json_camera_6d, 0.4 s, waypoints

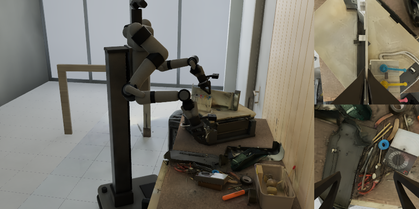R 236 176 1604, 40 87 31, -3 35 -94, 89. L 348 -80 2043, 47 85 24, -33 42 -85, 4. Base. Camera 906, 0 -94 -34
{"right": {"position": [0.236, 0.176, 1.604], "rotation": [0.918, -0.363, -0.159, -0.026, 0.346, -0.938], "gripper": 0.089}, "left": {"position": [0.348, -0.080, 2.043], "rotation": [0.818, -0.322, -0.476, -0.326, 0.423, -0.846], "gripper": 0.004}, "base": [0.000, 0.000, 0.000]}

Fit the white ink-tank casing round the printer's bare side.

{"right": {"position": [0.236, 0.176, 1.604], "rotation": [0.918, -0.364, -0.159, -0.025, 0.345, -0.938], "gripper": 0.089}, "left": {"position": [0.297, -0.085, 2.007], "rotation": [0.709, -0.279, -0.648, -0.541, 0.375, -0.753], "gripper": 0.000}, "base": [0.000, 0.000, 0.000]}
